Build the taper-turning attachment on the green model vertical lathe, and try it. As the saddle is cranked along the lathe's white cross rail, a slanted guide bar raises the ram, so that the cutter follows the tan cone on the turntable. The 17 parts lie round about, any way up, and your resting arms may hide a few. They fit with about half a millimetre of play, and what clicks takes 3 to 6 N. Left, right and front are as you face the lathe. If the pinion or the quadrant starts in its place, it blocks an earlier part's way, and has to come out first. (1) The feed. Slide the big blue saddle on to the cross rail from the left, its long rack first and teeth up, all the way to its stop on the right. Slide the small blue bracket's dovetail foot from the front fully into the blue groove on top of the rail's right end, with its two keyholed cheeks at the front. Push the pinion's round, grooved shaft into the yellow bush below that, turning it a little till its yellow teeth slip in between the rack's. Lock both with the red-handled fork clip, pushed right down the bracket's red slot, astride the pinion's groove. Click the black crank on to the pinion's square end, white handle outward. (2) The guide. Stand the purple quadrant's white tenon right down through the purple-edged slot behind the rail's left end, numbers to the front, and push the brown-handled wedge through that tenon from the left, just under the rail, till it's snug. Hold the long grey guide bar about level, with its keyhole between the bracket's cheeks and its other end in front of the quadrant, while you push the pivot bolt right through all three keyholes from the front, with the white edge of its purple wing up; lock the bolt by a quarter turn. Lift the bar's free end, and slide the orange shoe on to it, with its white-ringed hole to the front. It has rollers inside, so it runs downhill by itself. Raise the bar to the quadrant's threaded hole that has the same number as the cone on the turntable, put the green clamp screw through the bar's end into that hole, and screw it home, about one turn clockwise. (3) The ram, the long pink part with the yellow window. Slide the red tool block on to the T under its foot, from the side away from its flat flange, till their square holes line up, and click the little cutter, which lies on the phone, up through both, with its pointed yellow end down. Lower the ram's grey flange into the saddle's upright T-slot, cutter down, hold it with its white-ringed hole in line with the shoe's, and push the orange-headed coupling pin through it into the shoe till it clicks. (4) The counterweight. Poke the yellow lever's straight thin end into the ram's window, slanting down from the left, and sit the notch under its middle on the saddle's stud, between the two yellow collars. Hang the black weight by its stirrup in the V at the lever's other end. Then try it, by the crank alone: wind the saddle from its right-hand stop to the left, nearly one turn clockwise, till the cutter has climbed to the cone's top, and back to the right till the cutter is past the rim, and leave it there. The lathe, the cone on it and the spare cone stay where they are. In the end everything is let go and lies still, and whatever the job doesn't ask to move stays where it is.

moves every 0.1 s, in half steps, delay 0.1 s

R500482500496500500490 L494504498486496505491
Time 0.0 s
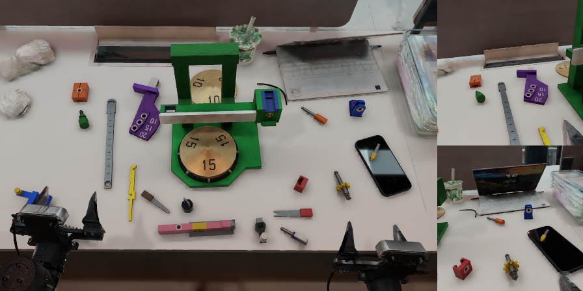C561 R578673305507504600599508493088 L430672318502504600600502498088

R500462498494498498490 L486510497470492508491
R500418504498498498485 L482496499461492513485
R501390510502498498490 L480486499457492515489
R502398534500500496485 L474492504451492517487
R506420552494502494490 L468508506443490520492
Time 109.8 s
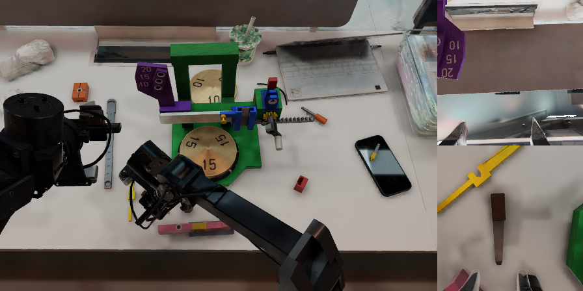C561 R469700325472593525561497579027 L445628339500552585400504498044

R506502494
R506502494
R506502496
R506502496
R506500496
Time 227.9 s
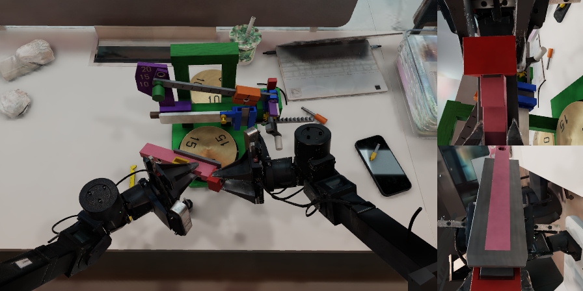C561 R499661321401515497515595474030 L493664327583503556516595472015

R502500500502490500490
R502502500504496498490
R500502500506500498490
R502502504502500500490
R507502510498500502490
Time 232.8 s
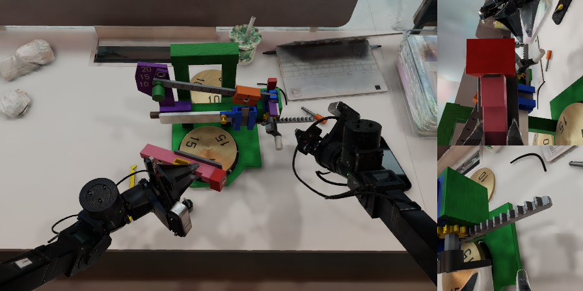C561 R556682359476556579582556485026 L493664326584503555515595472015

R637566513510548441500
R630562495504546446500
R625556483501544450500
R607544475499538456500
R594540470497534460500
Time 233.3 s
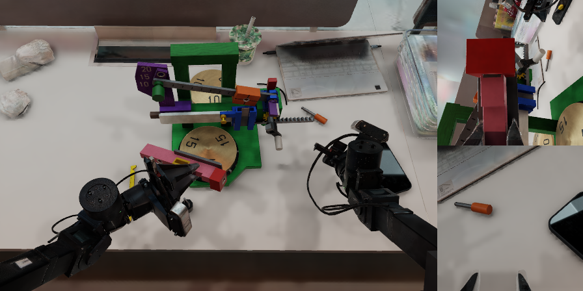C561 R584696357526554580589519458026 L493664326584503555515595472015

R576532469498528466500
R566526469496524472500
R550520473497518480500
R538518475495514486500
R523512484497510492500
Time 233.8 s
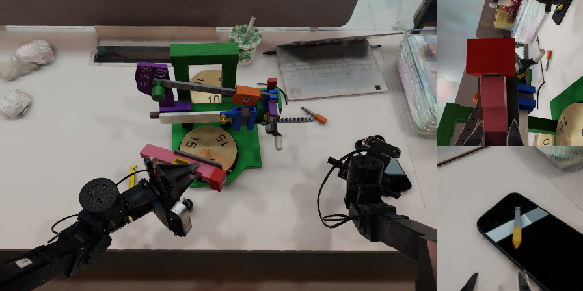C561 R596702350546550573584501446026 L493664326584503555515595472015

R513508491500508496500
R510504495500506496500
R510504495
R508504495
R508506495
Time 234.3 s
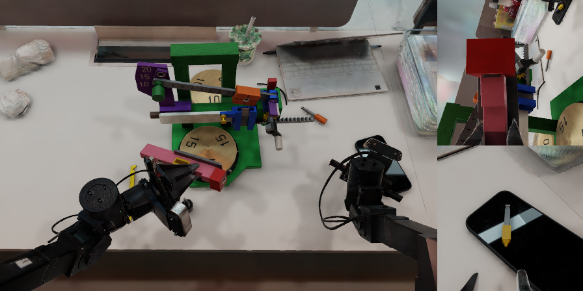C561 R597702350548550572583499445026 L493664326584503555515595472015

R506504496
R504502498
hold
hold
hold
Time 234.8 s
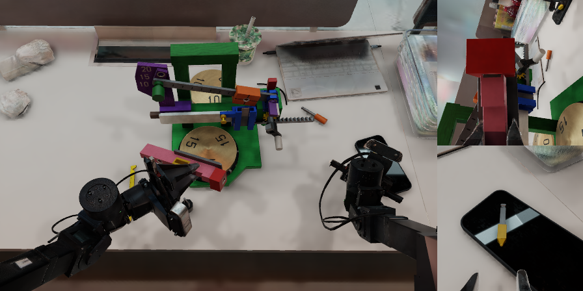C561 R598702349550549571583498444026 L493664326584503555515595472015

R511514521
R523528545500498500500
R527530548
R525526542
R516518533
R512514525500498500500
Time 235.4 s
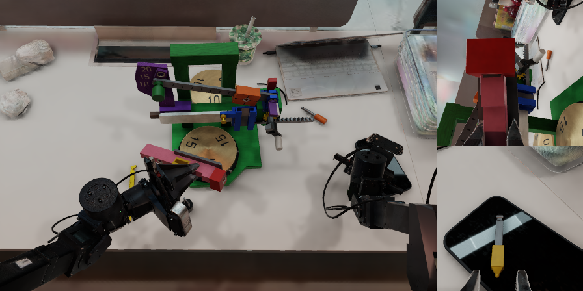C561 R604710358550550571582498443026 L493664326584503555515595472015

R505504516
R501500508
R498498504500498500473
R498498504500498500473
R498498504500498500488
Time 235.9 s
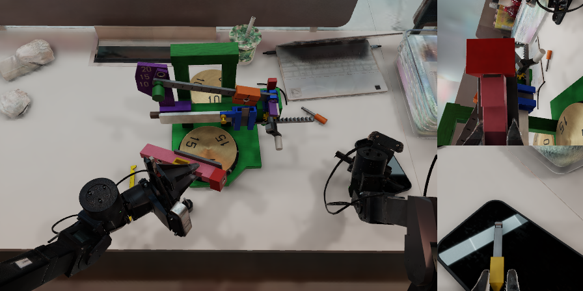C561 R605711359550550571582497443011 L493664326584503555515595472015

R498498502500498502491
R498500502500498502491
R500500500500500500491
hold
hold
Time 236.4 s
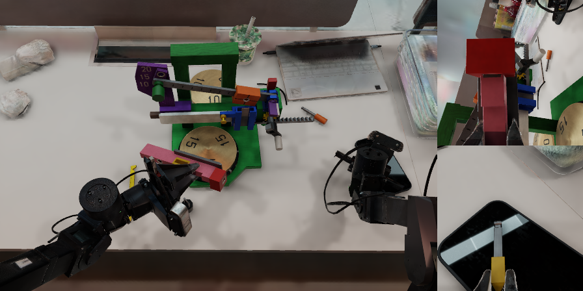C561 R605711360550550571583498444010 L493664326584503555515595472015

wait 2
R490482501501498508491 L508500495500514500490
R478466499499494516491 L515500489500530500490
R446442498508486532491 L514504493500532500490
R420430495517482545491 L508504499500528502490
R397426483520474557491 L501504508500518502490
R380426474520470563491 L499506508498512502490
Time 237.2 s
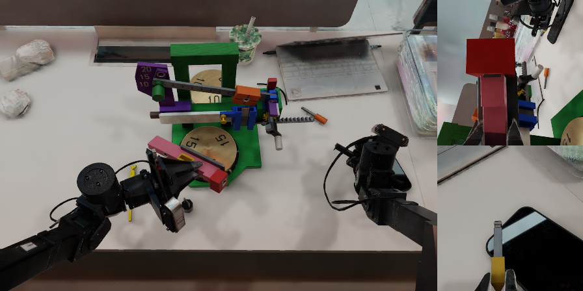C561 R592697358528554580586524454010 L495663328592501539511595471015

R373430466517466567491 L498512502496506502490
R371432461513464569491 L500510498
R369438455507462570491 L502510496
R369440453503460570491 L502510496
R372444447497456568491 L502508496
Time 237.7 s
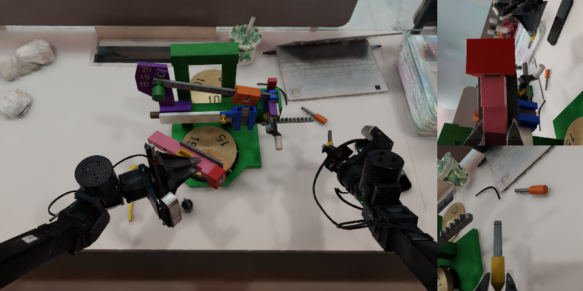C561 R562681350477547585568571480010 L494663329592501538511595471015

R376444440492452567491 L502508496
R381442434486450565491 L502508496
R387442427482448561491 L502506498
R398444419478446558491
R408446412474444554491
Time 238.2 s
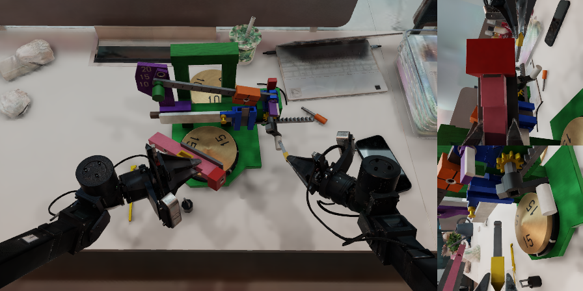C561 R535669335428531562531595488010 L494664328593502537510595469015

R424450409473444544491
R436454408474446536491
R452462419478454528491
R463468428479460521491
R474474446485470515491
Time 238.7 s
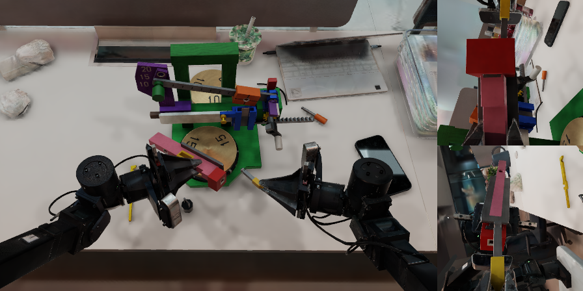C561 R520660317405516525510597476010 L495664328593502537510595469015

R479480459489476511491
R479490479494484506491
R478500494496488504491
R486500501498494502491
R494496498
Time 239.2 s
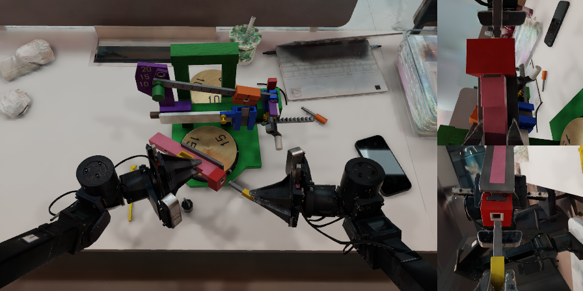C561 R515659313402513514508595471010 L495664328593502537510595469015

R498494496
R498496496
R498496496
R500498498
hold
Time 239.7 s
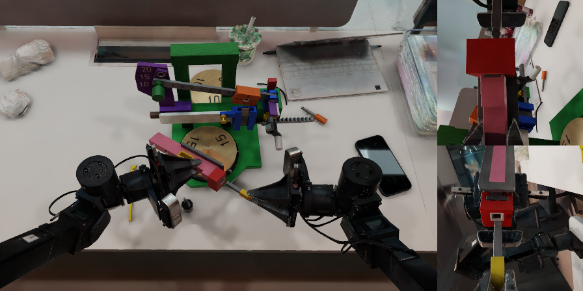C561 R515659313402512514508595471010 L495664328593503537510595469015

hold
hold
hold
R500498502492500501491
R500498504486500501491
R500500504488500501491
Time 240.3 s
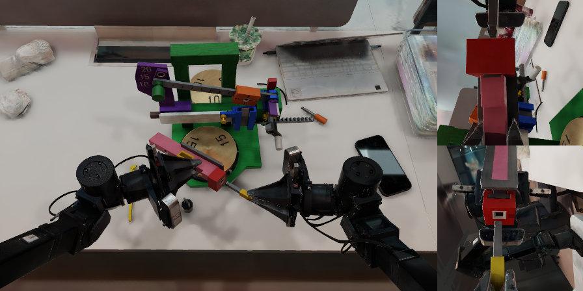C561 R515658313402512513508595469010 L495664328593503537510595469015

R500504502492500499491
hold
hold
hold
hold
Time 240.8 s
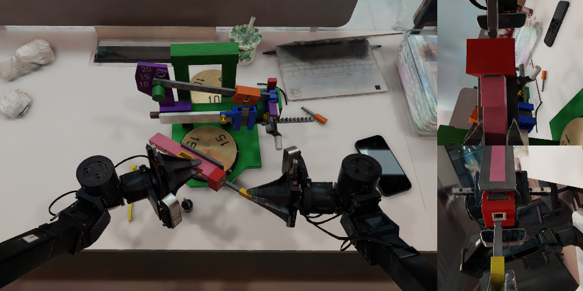C561 R515658313402513512508594466010 L495664328593503537510595469015

hold
hold
hold
hold
R500500500498500502491
R498498500
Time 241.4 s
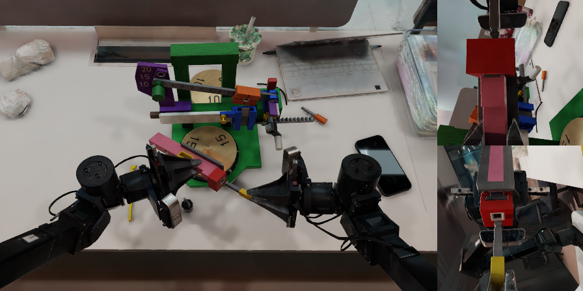C561 R515658313402513512508593465010 L495664328593503537510595469015

R496498500498498502491
R496502500
R494500500498500502491
R494498500
R496500502
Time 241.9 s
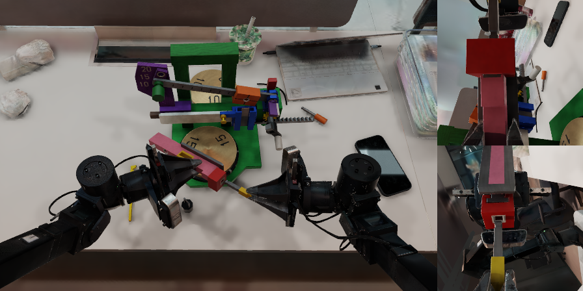C561 R515658314401512512507593465010 L495664328593503537510595469015

R496502502
R496502502
R496502502
R494502504
R492502507
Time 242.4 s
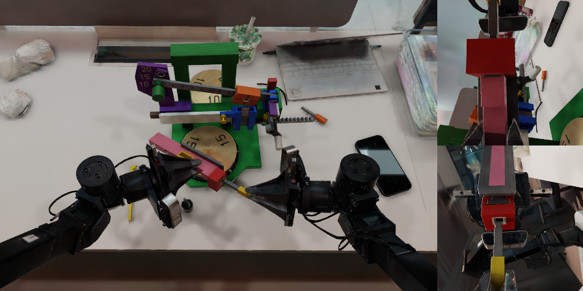C561 R514659314401512512507593464010 L495664328593503537510595469015

R493500509
R495498510
R495500510
R493500511
R491500509
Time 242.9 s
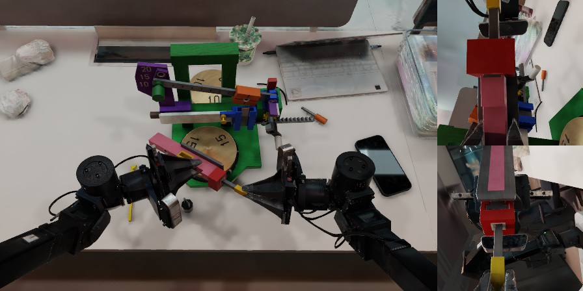C561 R512659315401512511507593464010 L495664328593503537510595469015

R491500509
R491500509
R490500507
R494500504
R496500504
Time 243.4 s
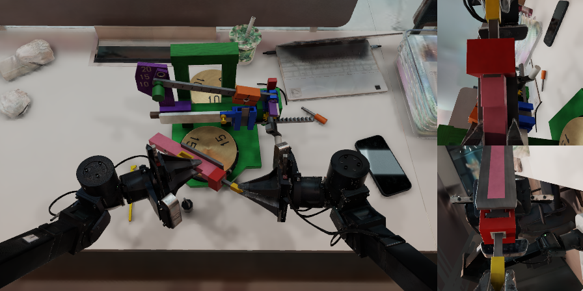C561 R511659316401512511507593464010 L495664328593503537510595469015

R498498502
hold
R498500504
hold
hold
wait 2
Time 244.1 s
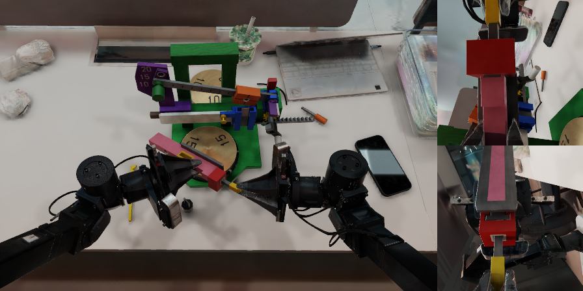C561 R510659316401512512507593464010 L495664328593503537509595469015

hold
R496500504506498496491
R490502507513498491491
R492506505511500491491
R492506507508502495491
R490506507
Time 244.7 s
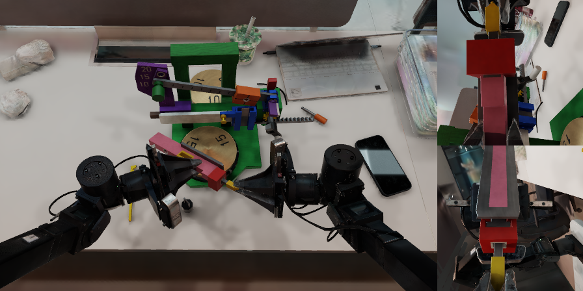C561 R509659317402515512511595470010 L495664328593502537510595469015

R490504507
R492504507 L504498496500502500490
R493504509 L507496489500506498490
R493504509 L511496485502508498490
R493504511 L515494479502510498490
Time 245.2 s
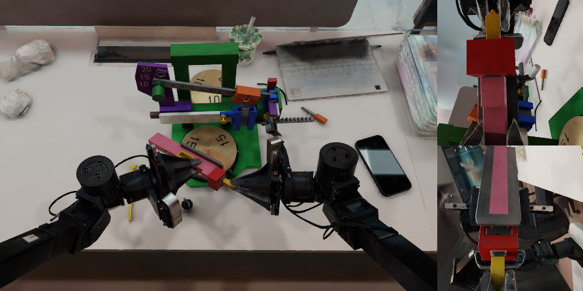C561 R507660319402515512511595470010 L495664328593503537510595469015

R497504510500506498491 L515492479502512498490
R497504510500506498491 L518492471502516498490
R497504512500508498491 L520492469502518498490
R497504512500508498491 L520492469502518498490
R497504512500506498491 L520492469502518498490
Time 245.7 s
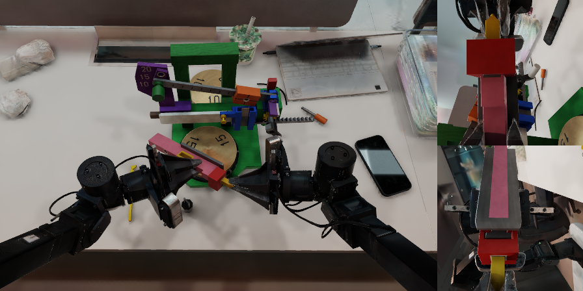C561 R507660319402515512511595469010 L495664328592503538510595469015

R497502510502506498491 L516492473502516498490
R498502506 L513492479502514498490
R498500504502504498491 L511494483502512498490
R498500502 L507494487502508498490
R500500500502502500491 L503494492502506498490
R500498498 L500494496
R500498498500500500491 L500496496502504498490
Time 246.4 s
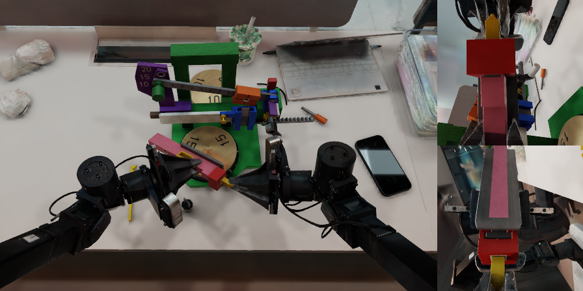C561 R507660319402515512511595470010 L494664328593503538510595469015

L502496498
L502496498
L502496498
L502496498
L502496498
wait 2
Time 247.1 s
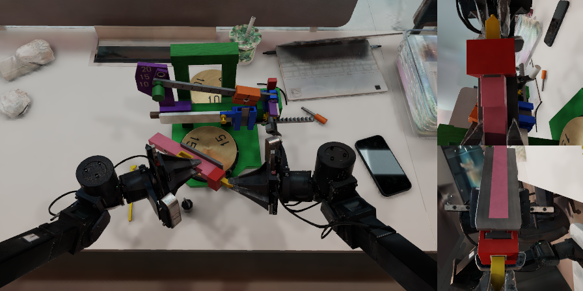C561 R507660319402515512511595470010 L494664328593502537510595469015

hold
R500502500500500500514
R500502500500500500509
R500502500500500500505
L496502504
L496502506
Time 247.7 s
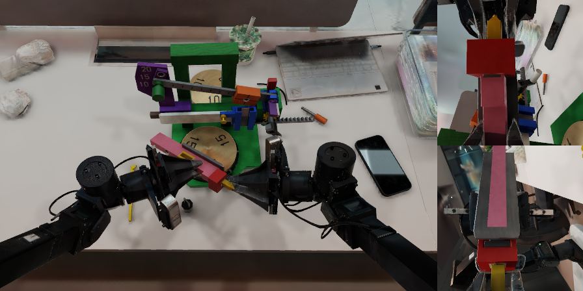C561 R507660319402515513511595470018 L495664328593501535510595470015

L496504504
L498502504
L498502504
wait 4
R526502494502498498500 L508514528501486516490
R549506491502496496500 L518526555504474532490
R568516523523504490507 L531528570509468547490
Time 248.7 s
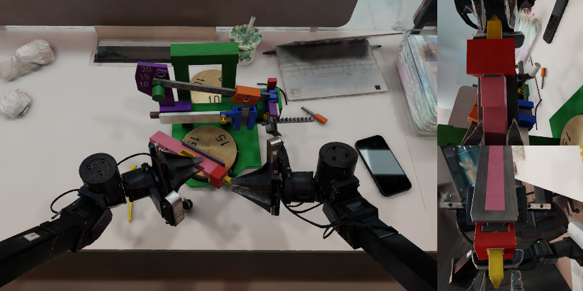C561 R511661318402516511512595470018 L496665333590509544504596471015

R572524557545512485507 L541524569510468555490
R576536583563516476510 L542516555515470567490
R578546593572514469507 L535514544517472575490
R582556593574510465500 L524508524520478581490
R586558586574508461500 L511502513520484585490
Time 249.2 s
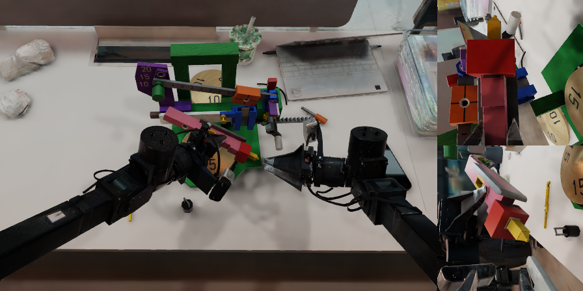C561 R530669337407523530528595512030 L507668346563544564460589478015

R590560582571504457500 L502486502522488585490
R592558582571502453500 L498476498524492585490
R595560578565498452500 L494462494524496585490
R597560576561496450500 L492452497524498587490
R597562576555494450500 L498444504524500581490
